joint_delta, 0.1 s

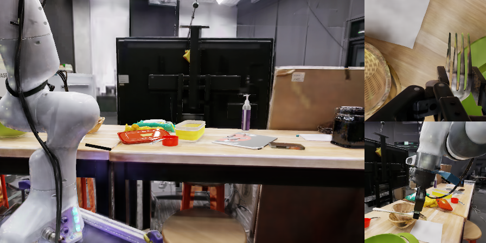R joints 22 -23 36 -133 16 125 -7, 245 439 153, 11 16 -98, -83 56 0, 27. Camera -390 -577 229, 89 43 -14, 44 -90 2

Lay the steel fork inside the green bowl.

R499539553514485575552473
